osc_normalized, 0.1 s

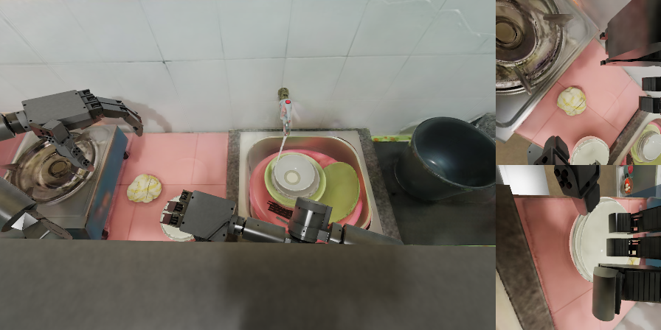R 213 163 76, -2 30 -95, -69 -69 -20, 23, tips -59 -74 130, -63 -103 127, -39 -118 125, -6 -90 64. L 383 372 211, -34 -10 -94, 87 -40 -27, 123, tips -62 50 146, -92 188 127, -71 215 121, -11 105 32. Base. Head 0 60. Camera 61 -2 700, 48 3 -87, 2 -100 -2

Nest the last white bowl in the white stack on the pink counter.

[0.003, -0.012, 0.049, 0.000, 0.000, 0.000, 0.60, 0.000, 0.000, 0.000, 0.000, 0.000, 0.000, 0.000, 0.000, 0.000, 0.000, 0.000, 0.000, 0.000, 0.000, 0.000, 0.000, 0.000, 0.000, -0.92, 0.000, 0.000, 0.000, 0.000, 0.000, 0.000, 0.000, 0.000, 0.000, 0.000, 0.000, 0.000, 0.000, 0.000, 0.000, 0.000, 0.000]
